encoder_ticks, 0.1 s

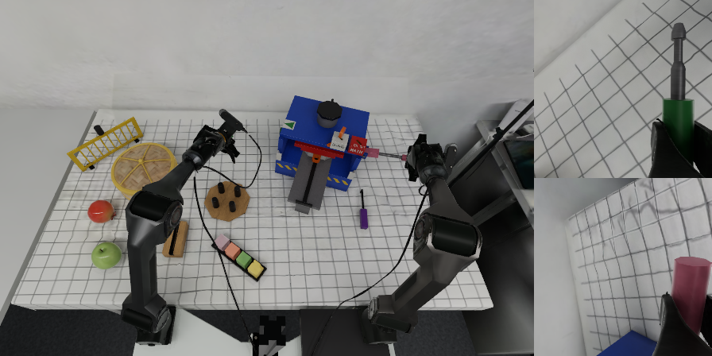R joints -15 103 -80 -20 35 104, 453 -472 179, 53 -35 -77, -77 16 -61, 20. L joints -18 120 -99 14 31 14, 555 146 143, 68 -8 -73, -51 -77 -39, 20. Camera -104 22 910, 55 -2 -84, 0 -100 2
1873,3214,1138,1822,2443,3229,20,1842,3413,918,2212,2402,2203,20

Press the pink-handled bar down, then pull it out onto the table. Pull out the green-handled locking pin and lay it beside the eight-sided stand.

1820,3201,1126,1887,2432,3099,0,1884,3472,873,2108,2527,2130,0
